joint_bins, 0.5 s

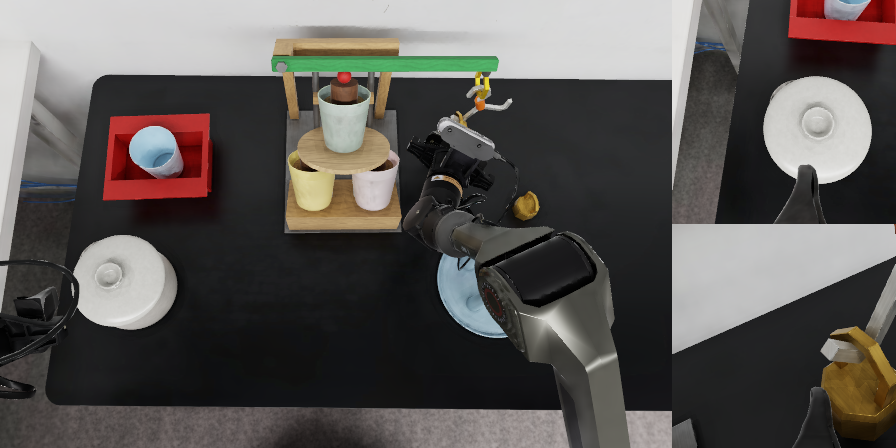R joints 23 143 -75 60 -47 -15, 527 -218 69, 82 -34 -47, -45 -88 -15, 52. L joints 6 51 -45 -2 55 0, 228 314 327, 55 4 -83, 8 -100 0, 57. Camera 149 -6 859, 28 -1 -96, -2 -100 0

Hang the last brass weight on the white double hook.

98 86 152 76 207 109 144 128 128 128 128 128 128 148
